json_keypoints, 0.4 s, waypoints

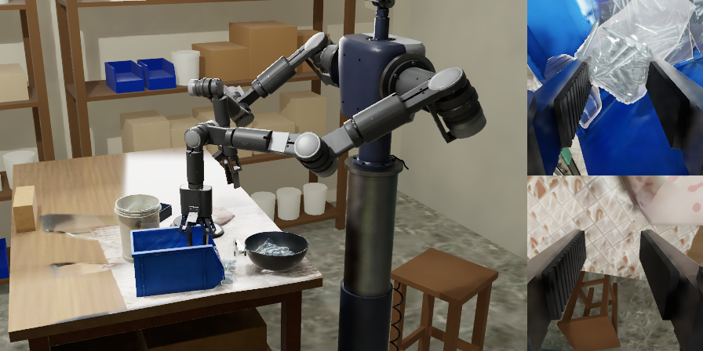R 403 -229 154, -15 -1 -99, 18 -98 -2, 38. L 607 85 85, 1 0 -100, 86 -51 1, 37. Camera 973 1687 908, -31 -89 -34, -94 33 0
{"right": {"points": [420.9, -228.0, 272.6, 398.0, -200.8, 154.4, 408.7, -257.8, 153.4]}, "left": {"points": [605.7, 84.8, 205.4, 631.1, 70.3, 85.6, 582.2, 99.3, 85.2]}}

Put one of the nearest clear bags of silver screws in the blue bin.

{"right": {"points": [420.8, -227.9, 272.7, 397.9, -200.0, 154.4, 408.9, -258.5, 153.5]}, "left": {"points": [606.0, 85.2, 190.6, 629.1, 71.5, 70.6, 583.4, 98.9, 70.5]}}
